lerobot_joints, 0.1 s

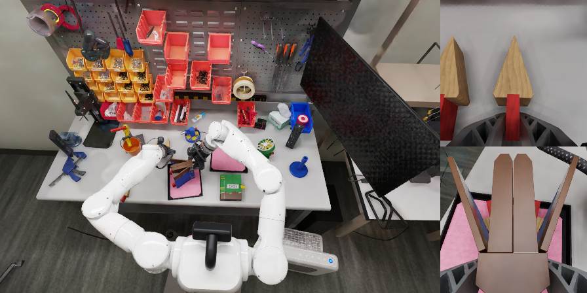R joints 19 -85 -22 -53 65 15 71, 454 152 123, -20 55 -81, 94 35 1, 44. L joints 3 -25 3 -91 -115 39 35, 598 330 22, 61 1 -79, 1 -100 0, 10. Camera -113 -34 1198, 54 3 -84, 7 -100 1
{"right_j1.pos": 18.6, "right_j2.pos": -85.5, "right_j3.pos": -22.2, "right_j4.pos": -53.5, "right_j5.pos": 64.9, "right_j6.pos": 15.1, "right_j7.pos": 71.4, "right_grip.pos": 56, "left_j1.pos": 3.2, "left_j2.pos": -25.1, "left_j3.pos": 3.2, "left_j4.pos": -91.0, "left_j5.pos": -115.3, "left_j6.pos": 38.8, "left_j7.pos": 35.1, "left_grip.pos": 12}

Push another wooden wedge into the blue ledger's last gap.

{"right_j1.pos": 18.6, "right_j2.pos": -85.5, "right_j3.pos": -22.2, "right_j4.pos": -53.5, "right_j5.pos": 64.9, "right_j6.pos": 15.1, "right_j7.pos": 71.4, "right_grip.pos": 0, "left_j1.pos": 3.2, "left_j2.pos": -25.1, "left_j3.pos": 3.2, "left_j4.pos": -91.0, "left_j5.pos": -115.2, "left_j6.pos": 38.7, "left_j7.pos": 34.9, "left_grip.pos": 0}
